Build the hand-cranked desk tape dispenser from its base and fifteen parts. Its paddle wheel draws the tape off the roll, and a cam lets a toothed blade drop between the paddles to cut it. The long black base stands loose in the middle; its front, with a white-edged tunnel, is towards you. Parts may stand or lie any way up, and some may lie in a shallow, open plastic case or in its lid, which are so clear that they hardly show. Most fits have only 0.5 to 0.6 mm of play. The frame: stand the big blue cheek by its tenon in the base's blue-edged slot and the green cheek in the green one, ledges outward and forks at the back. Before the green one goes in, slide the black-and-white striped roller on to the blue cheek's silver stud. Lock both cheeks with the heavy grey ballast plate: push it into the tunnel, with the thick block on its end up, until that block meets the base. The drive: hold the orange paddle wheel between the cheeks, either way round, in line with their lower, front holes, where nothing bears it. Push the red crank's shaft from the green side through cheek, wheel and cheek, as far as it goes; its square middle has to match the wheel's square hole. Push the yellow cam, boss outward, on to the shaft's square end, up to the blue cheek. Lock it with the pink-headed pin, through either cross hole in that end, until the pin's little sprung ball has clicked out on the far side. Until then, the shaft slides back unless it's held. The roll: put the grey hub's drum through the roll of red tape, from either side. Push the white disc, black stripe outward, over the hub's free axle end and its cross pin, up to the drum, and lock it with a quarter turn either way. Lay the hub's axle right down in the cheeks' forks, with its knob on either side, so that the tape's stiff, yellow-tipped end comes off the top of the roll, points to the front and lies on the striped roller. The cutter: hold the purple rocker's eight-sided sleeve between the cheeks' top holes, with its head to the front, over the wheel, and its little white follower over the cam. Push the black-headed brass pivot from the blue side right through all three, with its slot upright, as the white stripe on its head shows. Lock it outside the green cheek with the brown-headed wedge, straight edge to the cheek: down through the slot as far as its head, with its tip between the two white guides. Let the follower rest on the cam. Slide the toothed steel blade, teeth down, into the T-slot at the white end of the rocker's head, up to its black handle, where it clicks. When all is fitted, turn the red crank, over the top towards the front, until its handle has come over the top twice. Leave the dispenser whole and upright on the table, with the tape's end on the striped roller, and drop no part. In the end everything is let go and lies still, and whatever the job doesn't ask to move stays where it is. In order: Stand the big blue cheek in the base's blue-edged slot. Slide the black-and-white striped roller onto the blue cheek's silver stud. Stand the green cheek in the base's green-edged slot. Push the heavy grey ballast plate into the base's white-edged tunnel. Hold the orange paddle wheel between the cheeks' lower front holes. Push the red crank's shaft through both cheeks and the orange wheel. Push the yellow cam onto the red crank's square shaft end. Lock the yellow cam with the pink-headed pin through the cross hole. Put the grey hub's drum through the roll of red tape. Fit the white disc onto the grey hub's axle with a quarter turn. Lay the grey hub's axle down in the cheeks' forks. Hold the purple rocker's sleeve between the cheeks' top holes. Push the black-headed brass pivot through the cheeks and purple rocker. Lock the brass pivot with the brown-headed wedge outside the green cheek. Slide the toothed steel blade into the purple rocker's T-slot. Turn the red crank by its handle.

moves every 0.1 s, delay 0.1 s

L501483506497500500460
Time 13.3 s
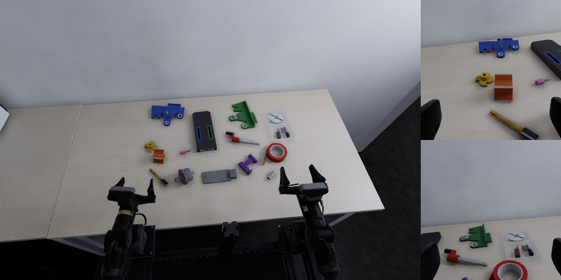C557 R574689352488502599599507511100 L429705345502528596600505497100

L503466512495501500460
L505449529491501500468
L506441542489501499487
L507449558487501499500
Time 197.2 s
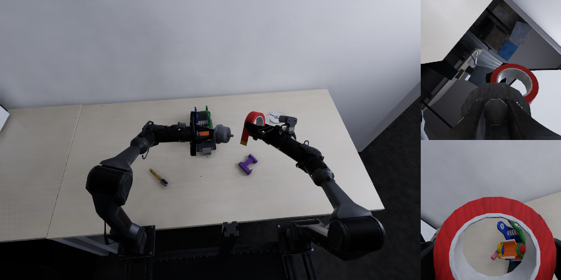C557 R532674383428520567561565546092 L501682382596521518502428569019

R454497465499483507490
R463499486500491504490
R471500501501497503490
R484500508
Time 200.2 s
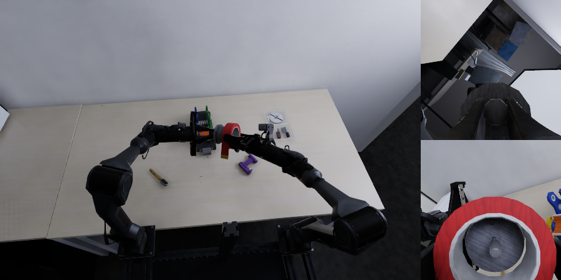C557 R515675375417516554549569553092 L501682382596521518502428569019

R497501501
R497501502
R498501502
R498501501
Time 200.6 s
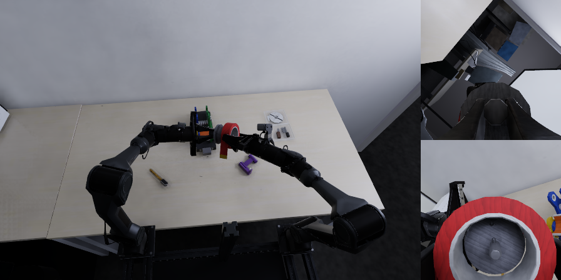C557 R514676376417517554549569553092 L501682382596521518502428569019

hold
hold
hold
hold
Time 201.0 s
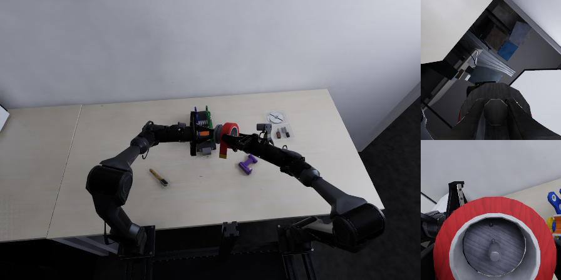C557 R514676376418517554549569553092 L501682382596521518502428569019

R495501502
R491503504
R492503503
R493502503
R493502503500501501490
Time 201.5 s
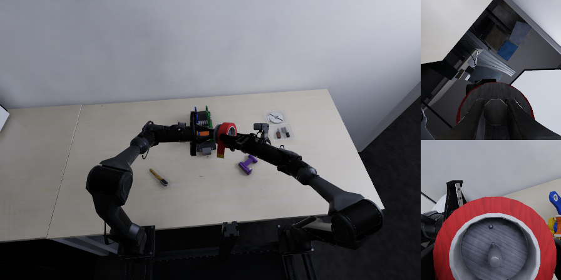C557 R511677377417517554549569553092 L501682382596521518502428569019

R492502503
R493502503
R495501502
R496501501
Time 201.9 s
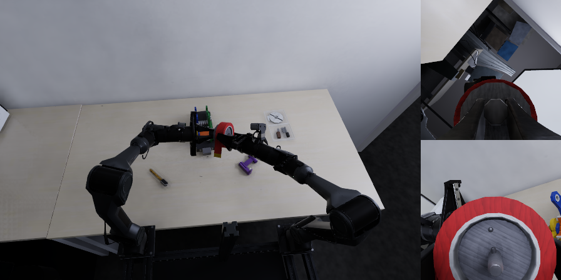C557 R509678378418516555549570553092 L501682381596521518502428569019

R497500501
R497500501
R498500501
hold
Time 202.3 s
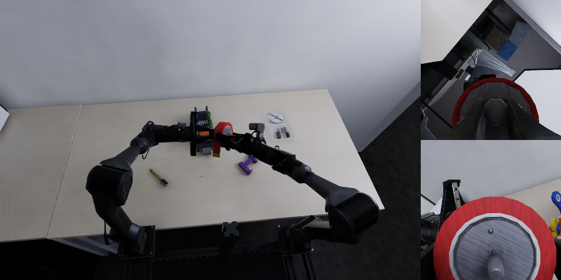C557 R508678378418516555549570553092 L501682382596521518502428569019

hold
hold
R500500500500500500514
R500501500500500500507
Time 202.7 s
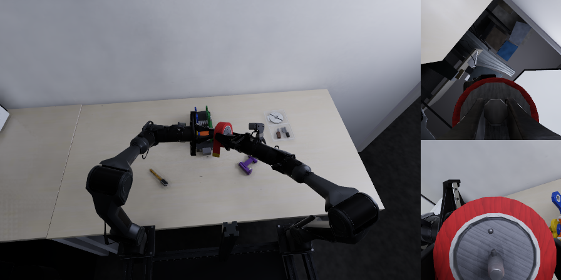C557 R508678378418516555549570553092 L501682382596521519502428569019

R500501500500500500506
hold
R500502499
hold
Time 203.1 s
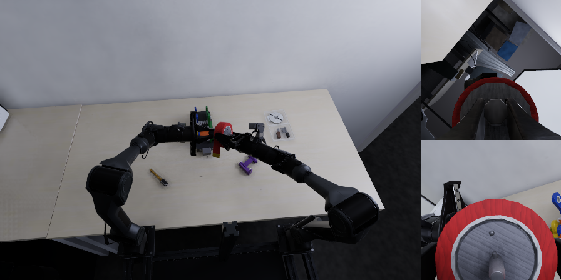C557 R508678378418516555549569553098 L501682382596521519502428569019

R500502499
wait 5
R506503492
R512504485
R522500478501501500500
R528494474503502500500
R522492482
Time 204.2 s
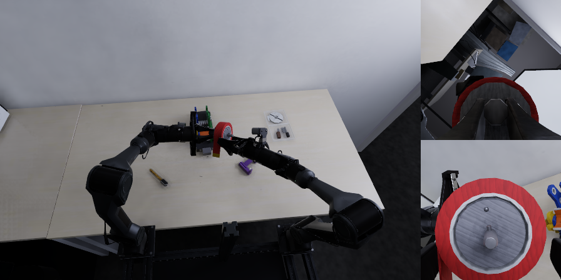C557 R512680374418517555550570552098 L501682382596521518502428569019

R512494490
R505495497
R503496499
R503496499
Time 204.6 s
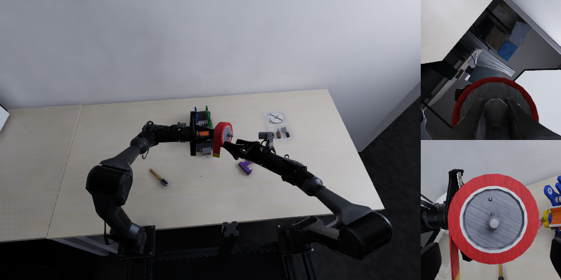C557 R516679370419517556550569552098 L501682382596521518502428569019

R503496499
R502497499
R501498499
hold
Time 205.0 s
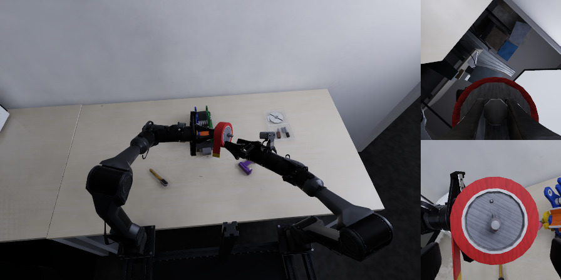C557 R516678370419516556550569553098 L501682382596521518502428569019

hold
hold
R513489521504508497488
R526478542508516495488
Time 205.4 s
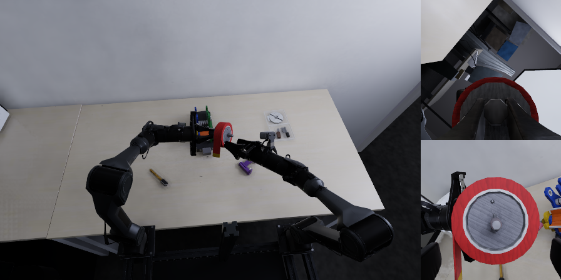C557 R517678371420516557551568553093 L501682382596521518502428569019

R537471562511523491493
R542472572511527488500
R546481577507528486500
R548488578504528485500
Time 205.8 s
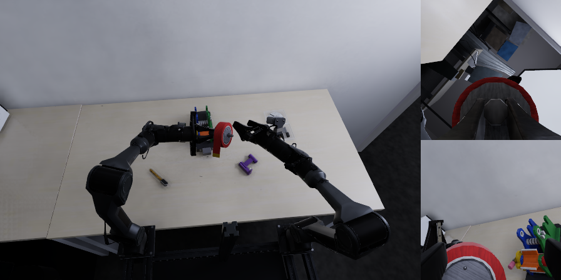C557 R528667391438514577570555546087 L501682382596521518502428569019

R551497576500528484500
R553504574497527483500
R560519577490527480500
R566532580484528478500
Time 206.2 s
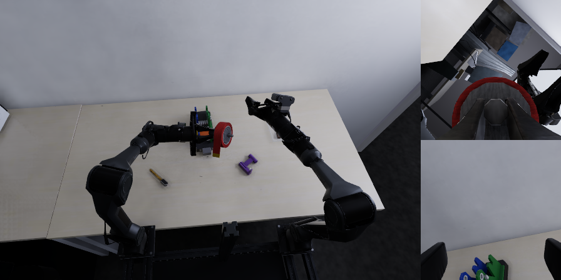C557 R545666416466522592588541522087 L501682382596521518502428569019

R559540567482522480500
R549543551481516482500
R541552540478511485500
R538560537475509487500
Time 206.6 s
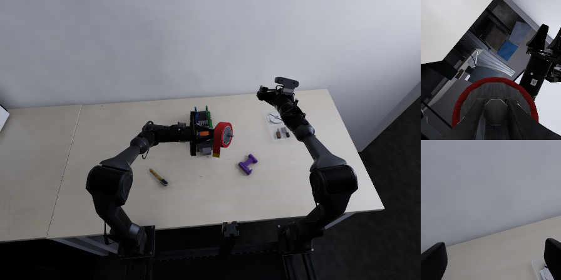C557 R562679436493544590597523496087 L501682382596521518502428569019

R536571533472505487500
R534579528471503489500
R530583520471500492500
R526585515472498494500
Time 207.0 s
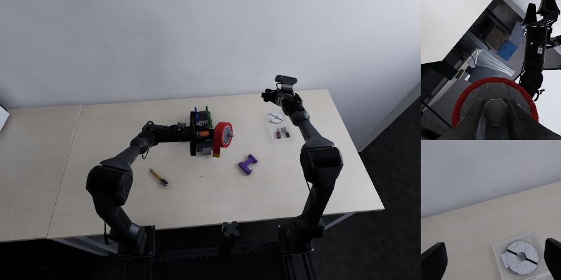C557 R573703446505568573599507487087 L501682382596521518502428569019

R523583511476497496500
R520581509478497498500
R515571508484497499500
R511561507489498499500
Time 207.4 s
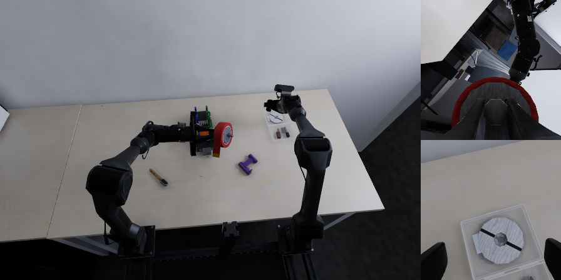C557 R581729449506584554599500489087 L501682382596521518502428569019

R506545509494498500500
R502533512497499500500
R499517510
R498507507
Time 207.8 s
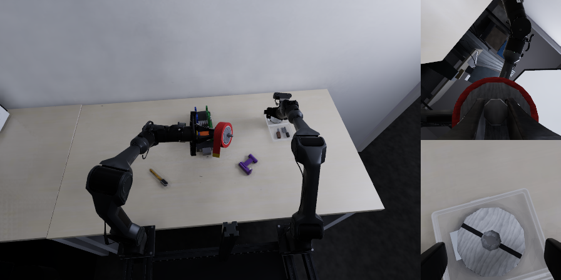C557 R583742451506587549599499490087 L501682382596521518502428569019

R498502504
R498500503
R498501501
R498502501
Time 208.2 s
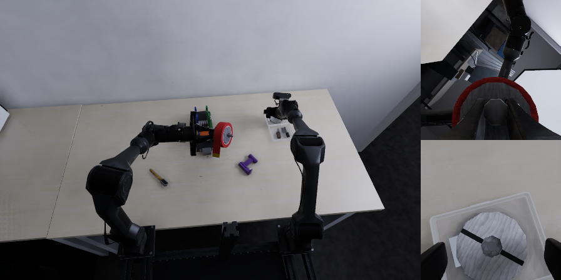C557 R583742452506586550599499490087 L501682382596521518502428569019

R498502500
R498502500
hold
hold
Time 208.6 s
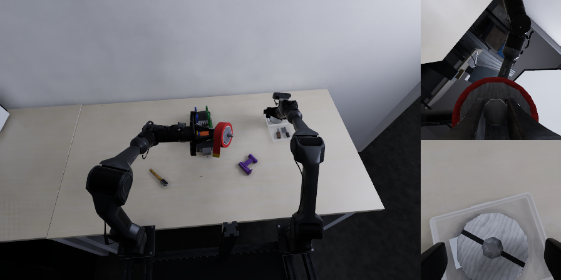C557 R583742452506586550599499490087 L501682382596521518502428569019

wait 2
R499502500
R498505500500499501500
R499506502
R499508503
R500508505
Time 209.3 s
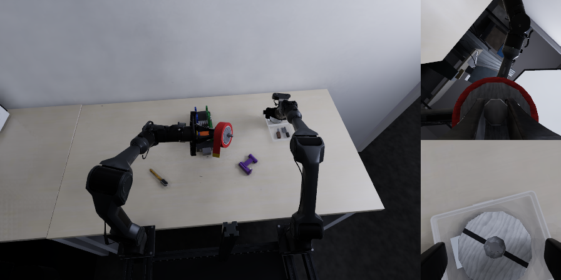C557 R582744452505587549600500491087 L501682382596521518502428569019

R501507506
R501504506
R502503506
R502503506
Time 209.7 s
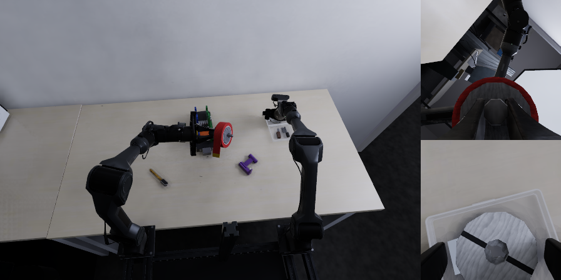C557 R582747453505587549600500491087 L501682382596521518502428569019

R502502505
R502501504
R502499503
R502499502
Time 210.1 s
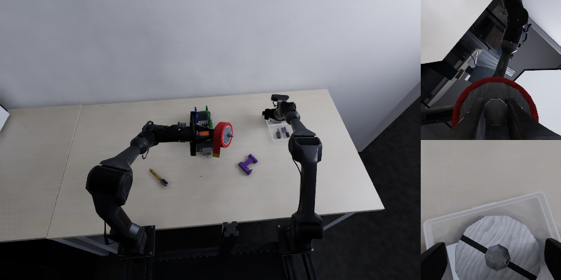C557 R582748454505587549600500491087 L501682382596521518502428569019

R502499501
R502499501
R502499501
R502499501
hold
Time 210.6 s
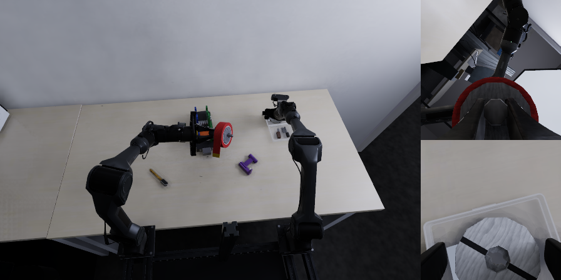C557 R582748455505587550600500491087 L501682382596521518502428569019

hold
hold
hold
hold
R499500500499500500460
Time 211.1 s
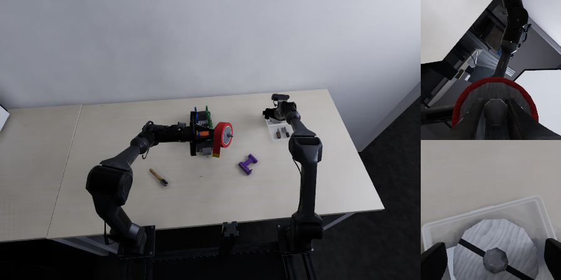C557 R583748455505587550600500491087 L501682382596521518502428569019

R499500500500500500460
R500500500500500500460
R500500500499500500460
R499500500500500500460
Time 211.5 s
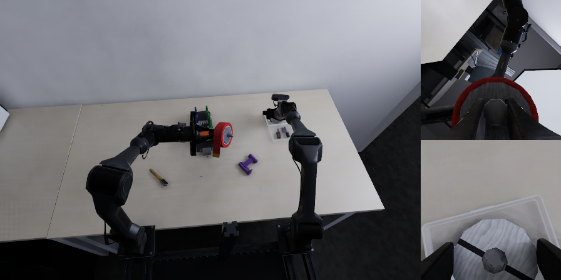C557 R583748455505587550600500491072 L501682382596521518502428569019

R499500500500500500460
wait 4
R499490499
R499480499
R498466495499498500490
R497452492499495500490
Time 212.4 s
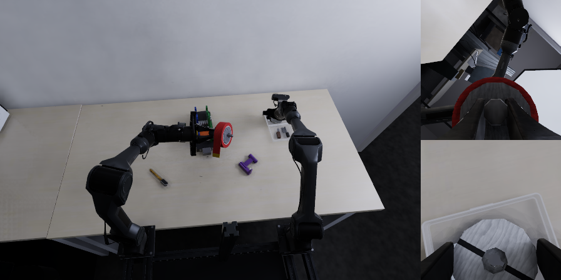C557 R583746454505588548600500491072 L501682382596521518502428569019

R492453472497483500490
R488461453495473501490
R486478435496467501490
R485492425497466502490
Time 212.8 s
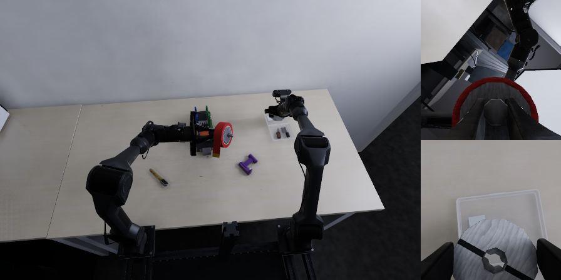C557 R579732442492589544599502515072 L501682382596521518502428569019

R485501422500468501490
R486503424504470501490
R489508429507475499490
R493513432508478498490
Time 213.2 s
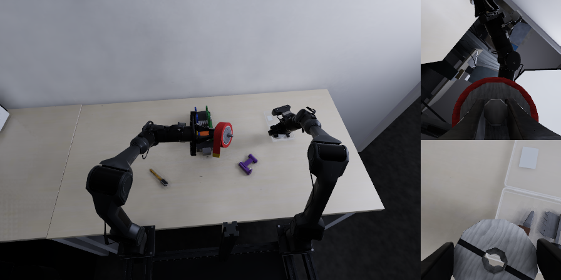C557 R574733415474589537588506548071 L501682382596521518502428569019

R497521448507485497490
R500526462506490497490
R503526481504496497490
R504525491503499498490
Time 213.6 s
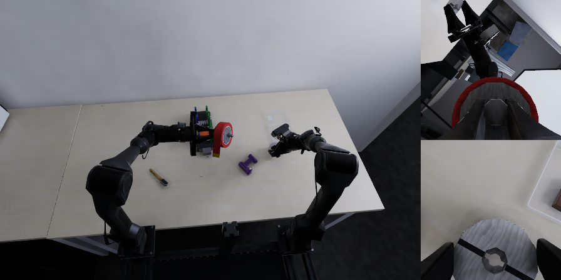C557 R573740399469587538579502561071 L501682382596521518502428569019

R504515498
R503510498
R502506498
R501505497
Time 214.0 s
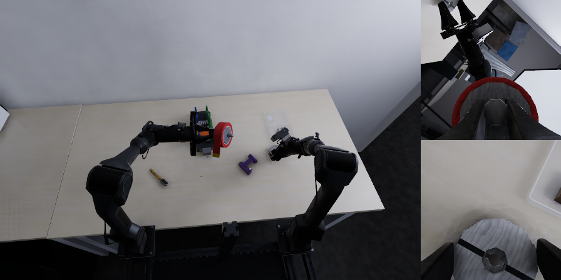C557 R574743400471586541580498560071 L501682382596521518502428569019

R501505497
R501504497
R500502498
hold
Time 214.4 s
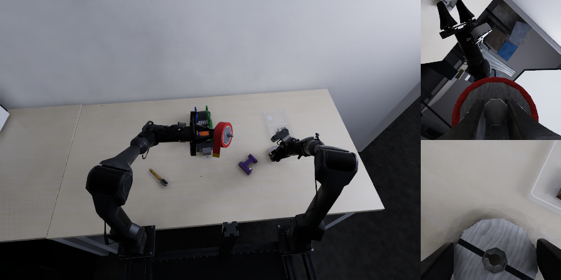C557 R574744399471587540580499560071 L501682382596521518502428569019

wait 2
R500503500
R500506500
R500505500
R500506500
R500507500
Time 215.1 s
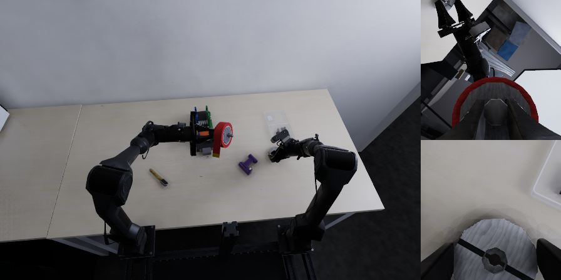C557 R574746399471587540580499560071 L501682382596521518502428569019

R500506500
R500504500
hold
R500502500
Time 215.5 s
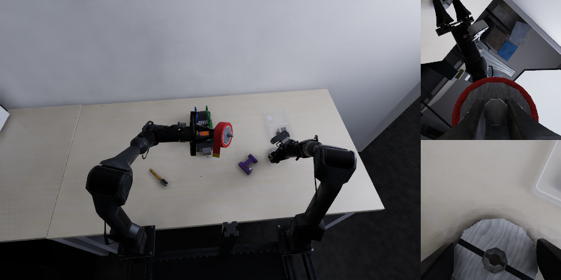C557 R574747399471587540580499559071 L501682382596521518502428569019

R500502500
hold
hold
hold
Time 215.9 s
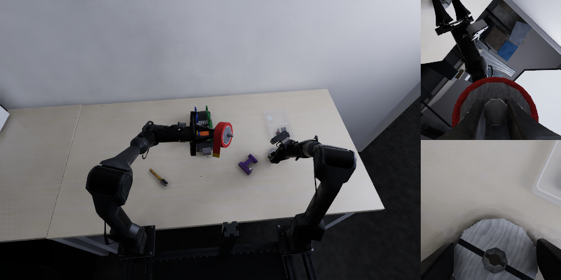C557 R574748399471587540580499559071 L501682382596521518502428569019

hold
R500500500500500500518
R500500499500500500518
R500500499500500500515
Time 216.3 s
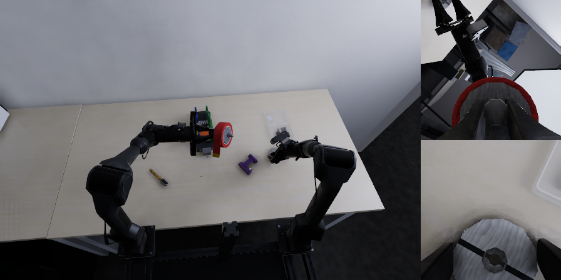C557 R574748399471587540580499560086 L501682382596521518502428569019

hold
hold
hold
R500496500494500496500
R500493499488500491500
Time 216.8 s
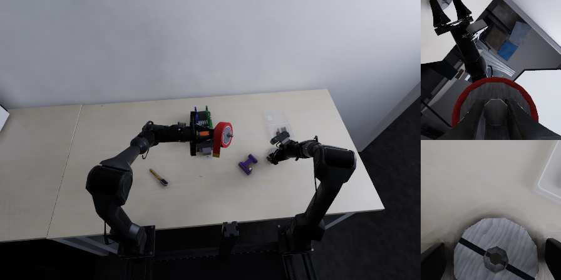C557 R574748399471587539581500559087 L501682382596521518502428569019

R501494499481500486500
R500496497476499482500
R501499495473499480500
R503503492471501479500
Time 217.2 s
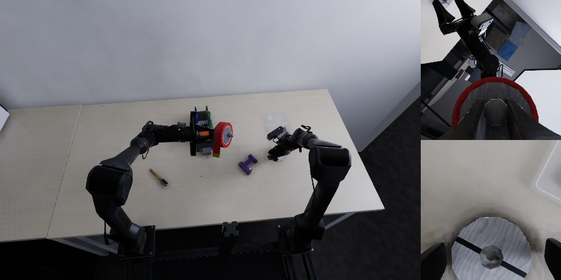C557 R575747399487597518580499560087 L501682382596521518502428569019

R503505493480501485500
R502506495489501491500
R501504497496500496500
hold
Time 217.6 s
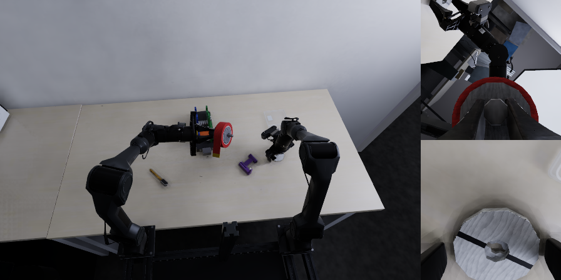C557 R575749397499600501580500560087 L501682382596521518502428569019

R500499502
R500499503
R500499503
R499499502
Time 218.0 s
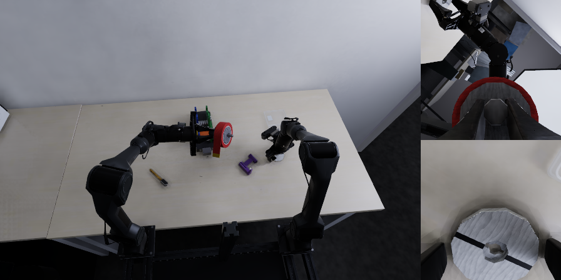C557 R576749397500600501580499560087 L501682382596521518502428569019

hold
hold
hold
hold
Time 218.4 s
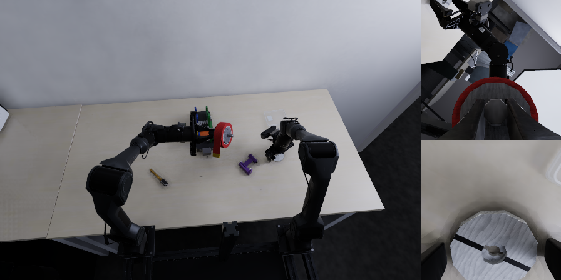C557 R576749397501600501580499560087 L501682382596521518502428569019

hold
R500500500500500500460
R500500500500500500460
R500500500500500500460
R500500500500500500460
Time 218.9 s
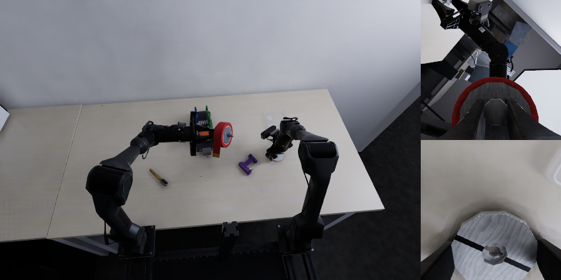C557 R576749397501600501580499560071 L501682382596521518502428569019

R500500500500500500460
R500500500500500500460
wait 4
R500490500
R500481499
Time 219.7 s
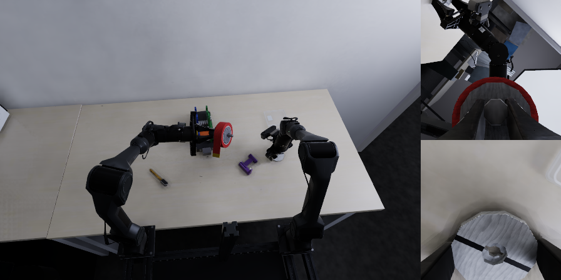C557 R576749397501600501580499560071 L501682382596521518502428569019

R496468498501502502490
R492457498502505504490
R478446493503514512490
R465440487504523520490
